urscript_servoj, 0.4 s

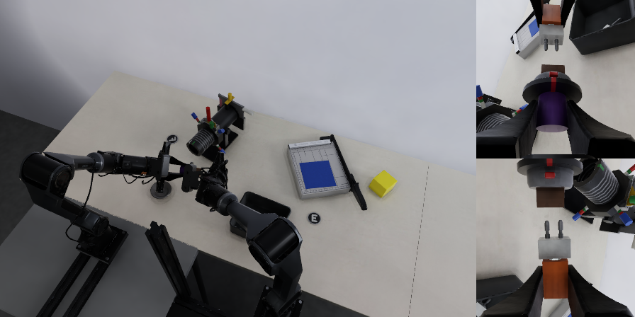R joints 64 93 -61 -44 39 -10, 276 1 182, 61 19 -77, 77 12 63, 22. L joints -2 79 -22 78 -45 4, 271 124 161, 49 -72 -49, -78 -11 -62, 28. Camera -275 -278 1154, 54 21 -82, 36 -93 0
servoj([1.1238, 1.6208, -1.0640, -0.7658, 0.6794, -0.1767]) # right
rq_move(200) # right
servoj([-0.0369, 1.3818, -0.3773, 1.3549, -0.7849, 0.0679]) # left
rq_move(184) # left

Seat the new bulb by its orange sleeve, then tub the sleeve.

servoj([1.0967, 1.6146, -1.0424, -0.7676, 0.7113, -0.1814]) # right
rq_move(255) # right
servoj([-0.0352, 1.3831, -0.3728, 1.3460, -0.8186, 0.0823]) # left
rq_move(255) # left
